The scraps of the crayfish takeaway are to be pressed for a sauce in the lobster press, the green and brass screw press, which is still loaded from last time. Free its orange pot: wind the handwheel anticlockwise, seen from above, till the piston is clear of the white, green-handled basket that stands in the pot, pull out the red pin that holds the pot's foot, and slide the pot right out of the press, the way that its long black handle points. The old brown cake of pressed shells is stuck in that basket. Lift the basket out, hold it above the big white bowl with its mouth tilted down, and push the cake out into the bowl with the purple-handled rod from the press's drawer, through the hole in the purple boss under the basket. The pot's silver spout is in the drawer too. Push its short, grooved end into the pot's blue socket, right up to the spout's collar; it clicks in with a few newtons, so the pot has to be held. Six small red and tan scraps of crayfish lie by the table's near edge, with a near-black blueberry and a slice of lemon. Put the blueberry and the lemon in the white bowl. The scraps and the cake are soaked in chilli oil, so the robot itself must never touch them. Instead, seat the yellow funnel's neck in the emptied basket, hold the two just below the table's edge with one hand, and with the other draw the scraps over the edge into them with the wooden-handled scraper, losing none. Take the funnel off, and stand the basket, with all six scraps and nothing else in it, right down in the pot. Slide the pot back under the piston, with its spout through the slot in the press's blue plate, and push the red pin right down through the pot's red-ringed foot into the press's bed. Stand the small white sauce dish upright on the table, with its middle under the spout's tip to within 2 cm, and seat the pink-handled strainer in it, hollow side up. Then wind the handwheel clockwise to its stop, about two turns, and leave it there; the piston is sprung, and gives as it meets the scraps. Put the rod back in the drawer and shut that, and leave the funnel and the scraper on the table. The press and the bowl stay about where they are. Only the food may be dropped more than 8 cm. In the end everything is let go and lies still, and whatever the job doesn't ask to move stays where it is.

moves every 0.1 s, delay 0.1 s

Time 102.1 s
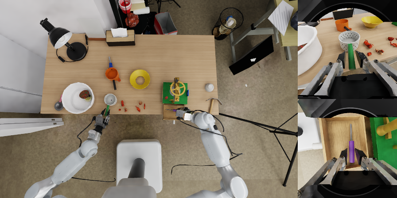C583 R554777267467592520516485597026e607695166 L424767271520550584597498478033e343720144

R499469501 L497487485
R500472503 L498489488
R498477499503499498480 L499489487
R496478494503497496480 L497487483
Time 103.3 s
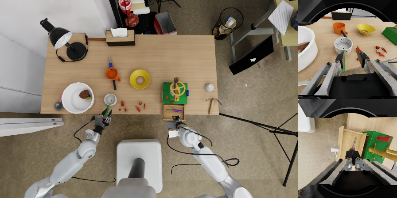C583 R544762256494591541484459590003e610691159 L431756273527552581596480481039e346724149

R478500478509490487500 L518497533496498490500
R478501478509490487500 L518497533495497490500e517512533
R483517482505492491500 L517497532496497491500e515506532
R488531487502495496500 L516496531497498492500
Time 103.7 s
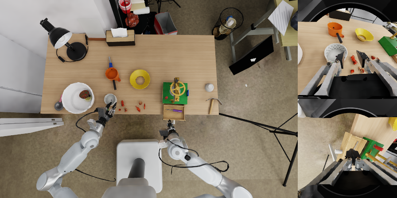C583 R537763250504585552465452581003e609692160 L440755286532553579593466486039e353731160

R496529491e499514501 L511499521497499494500
R498518501503499499500e499513500 L511499522497499494500
R499509513507499499500 L516499527496498492500e514501526
R500506519509499499500 L519500531495498490500e516499529
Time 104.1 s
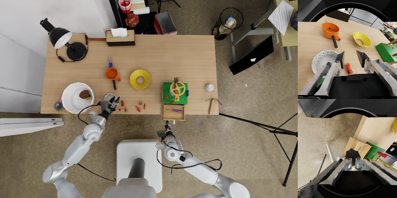C583 R536770252504582558463448577003e609695161 L446754295536553577589455489039e360734170

R501505522510500500500 L517501532496498490500
R502504527513500500500 L517506532496498490500
R503503530516499499500 L517510530495498489500
R503505527515499499500e497525495 L515513527495498490500
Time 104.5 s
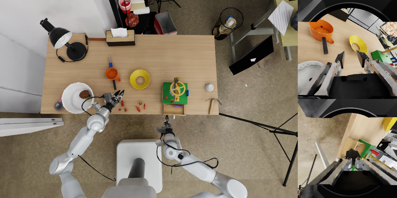C583 R536770264504568573461434564003e608700161 L454756307543551574581442494039e367735179

R502506522512500500500 L510513523496498492500e513499516
R502505518509500500500 L508511519497498493500e509496513
R502504510505500500500 L503507511498499497500
R503502509505500500500 L505507508498499497500
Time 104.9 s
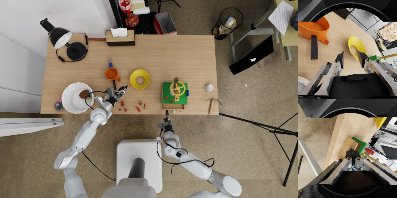C583 R536771271504557582460426554003e607708160 L458760314546551573575434498039e372736184

R502501511506500500500 L505506509498499496500
R502502510505500500500 L505506509498499496500
R501502508504500500500 L503504508
R501501507503500500500e497514496 L503503507499500498500e501495506
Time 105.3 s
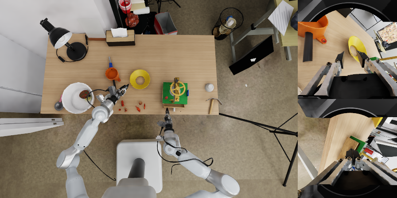C583 R536770275503551586460422547003e606711159 L460762316547550572573431501039e375737186

R501501507503500500500e497515496 L503503507499500497500e501495506
R502502507503501500500 L501505507
R502502507504501500500 L503505506499499498500
R501502504 L503503504
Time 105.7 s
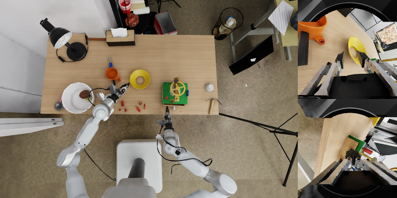C583 R536770278503546589460419543003e605715158 L461763319548550572570429502039e376736188

R501502501 L501501502
Re499506495
Re499506495
hold
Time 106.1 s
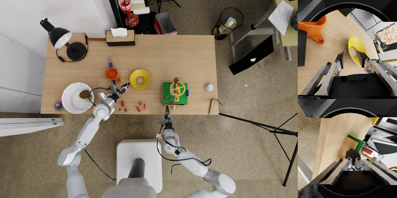C583 R536770279503545589460419543003e605716158 L462764319548550572570429502039e377736188

hold
hold
hold
hold
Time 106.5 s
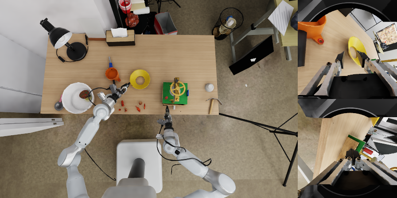C583 R537770278504545589460419543003e605717158 L462763319548550572570429502039e377736188

R500501502
R500501505
R501500507
R501499507e496511497
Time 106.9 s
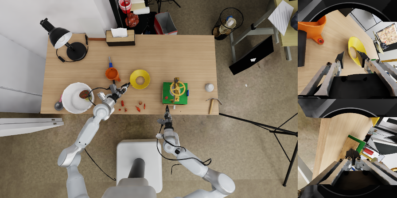C583 R537771280503546589460419543003e604718158 L462763319548550572570429502039e377736188

R501498508e495514496
R500500500
R500500500500500500505
R500500500500500500505
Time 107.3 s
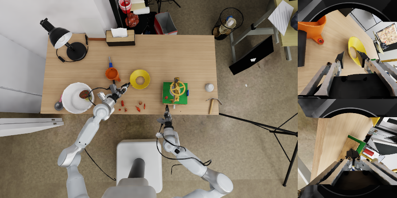C583 R536771280503546589460419543002e603721157 L462763319548549572570429502039e377736188

hold
hold
hold
R500491488500500500528 L502505507
R501483475500500500528 L504511514
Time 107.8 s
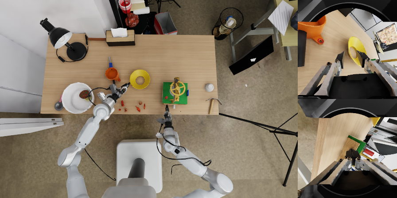C583 R537770279504546589460419543011e604720155 L462764320549549572570428502039e377736189

R499487480500499500520 L503510510
R506491481502500499505e505496479 L503510508
R516490476504501498500e508492471 L505509511
R526494475507502496500 L506510511
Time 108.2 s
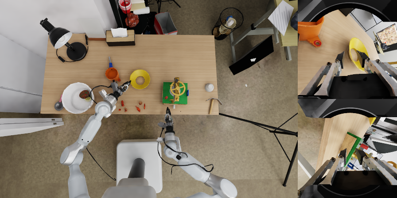C583 R540765271505543590459418541031e607717148 L464767325549549572569428502039e381736192

R531497481509502495500 L504509509
R532504483508503496500 L504507507
R534502484508503495500e497507457 L503505505e502495506
R535503483508504495500 L502504504e500494505
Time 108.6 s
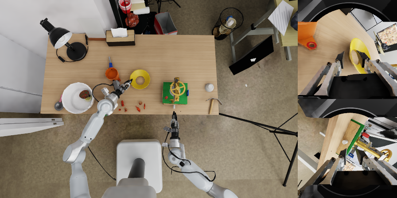C583 R552762265510529595454416530031e608715133 L466770328549549572569428502039e384736194

R536504483508504495500 L501503503
R536504484508503495500 L500503502
R537503484509503495500
R535503485508504495500e488510464
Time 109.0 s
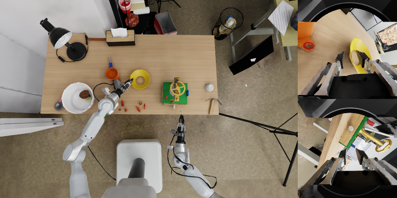C583 R565761259515514598449416520031e605717119 L467770329549549572570428502039e384735195

R523504490504503497500e487513472
R510503496 L500500500500500500461
R502500499 L500500500500500500461
L500500500500500500472
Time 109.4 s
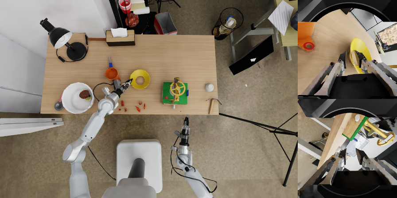C583 R571762256518510598448417518031e602720112 L467770329549549572570428502008e384735195

L500500500500500500492
hold
hold
hold
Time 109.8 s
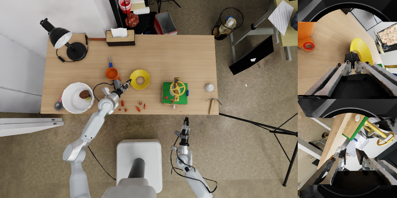C583 R571762256518510598448417518031e602720111 L467770329549549572570428502003e384734196

L500491500
L500484500
Re489514486 L501479500
Re484519482 L501485500
R504500500 L501488500
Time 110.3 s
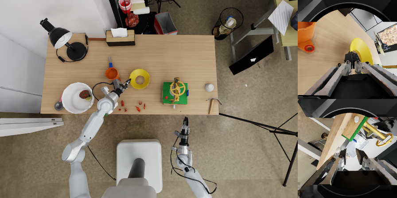C583 R571762256517510598448417518031e600723109 L466765329548550572570428502003e384733196

R501498501 L500489499e495492503
Re482519483 L501487500e495491503
Re476525478 L501488501
R504500499 L502490500
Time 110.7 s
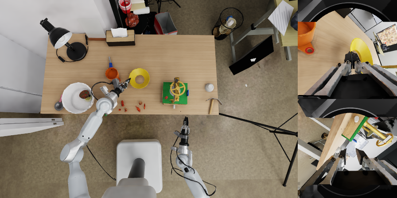C583 R571762256518510598448416518031e596727105 L466762329548550572570428503003e382731197

L501490499
Re479520484 L501490499
Re479520484 L501493500
R503501499 L501495500
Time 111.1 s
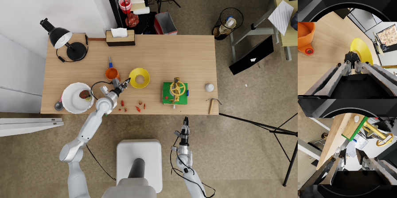C583 R571762256518510598448416518031e592731102 L466760329548550572570429503003e382731197

L501497500
L501497500
L501497500
L501497500
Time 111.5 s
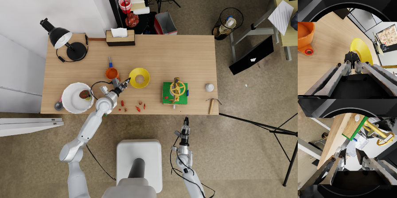C583 R571762256518510598448417518031e590733101 L466760329548550572570429502003e382730197

L501498500
hold
hold
hold
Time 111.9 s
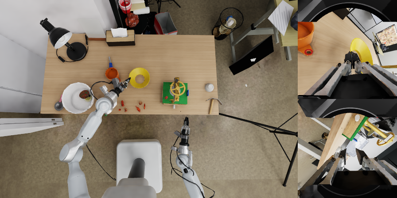C583 R571762256518510598448417518031e590732100 L466759329548549572570428502003e380730196

R510501500498499494500 L489494491500499498498
R519502500497499489500 L478488482500497497498
R523502500497499488500e504491496 L473488480500496497498
R522503499496499488500e501493495 L478488479500496497498
R526502499496500487500 L477487478500496496498
